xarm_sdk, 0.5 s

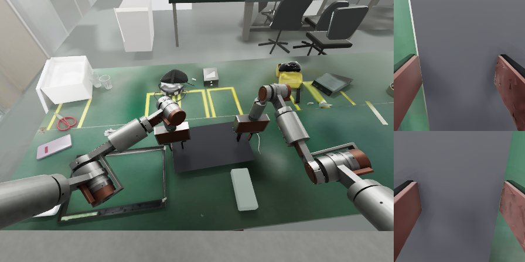R 591 -250 46, -2 6 -100, 14 -99 -7, 52. L 537 100 40, 0 -6 -100, 18 -98 6, 51. Base. Camera 64 0 777, 62 0 -79, 0 -100 1
right.set_servo_cartesian([591.3, -250.2, 45.8, -176.2, 0.5, 8.1])
right.set_gripper_position(531)
left.set_servo_cartesian([537.5, 99.7, 40.2, 176.3, 0.4, 10.3])
left.set_gripper_position(518)
base.move(0.0, 0.0, 0.0)

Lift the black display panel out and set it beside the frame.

right.set_servo_cartesian([590.2, -251.6, 36.5, -176.0, 0.6, 8.1])
right.set_gripper_position(493)
left.set_servo_cartesian([538.3, 95.4, 31.1, 176.1, 0.3, 10.2])
left.set_gripper_position(491)
base.move(0.0, 0.1, 0.0)
